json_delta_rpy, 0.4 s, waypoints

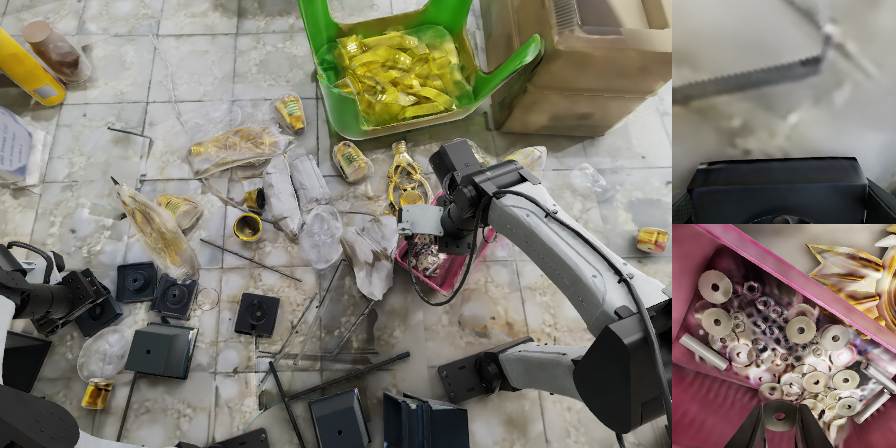R 260 -256 79, -2 -1 -100, 93 -36 -2, 17. L 357 456 18, 8 3 -100, 37 -93 0, 74. Camera 148 1 765, 28 -9 -96, -30 -95 0

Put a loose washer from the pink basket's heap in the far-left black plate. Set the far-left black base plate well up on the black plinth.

{"right": {"position": {"x": -17.9, "y": 71.7, "z": 56.8}, "rotation": {"roll": 8.5, "pitch": -4.1, "yaw": -0.4}, "grip": 0.00}, "left": {"position": {"x": 1.6, "y": -3.2, "z": 74.4}, "rotation": {"roll": 3.6, "pitch": -6.5, "yaw": -2.6}, "grip": 0.33}}
